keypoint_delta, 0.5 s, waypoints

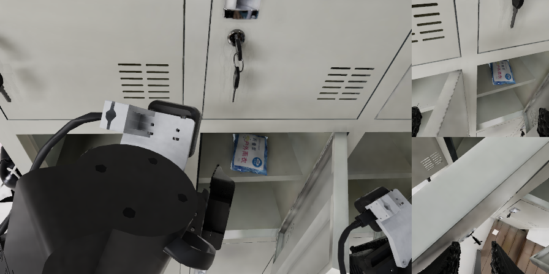R 228 393 151, -28 81 52, 88 1 47, 27. L -17 262 199, 24 38 90, 97 -1 -25, 93. Camera 767, 5 73 69, 100 -7 0

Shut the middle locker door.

R456506527488472532497471532 L440483493498509501487505497
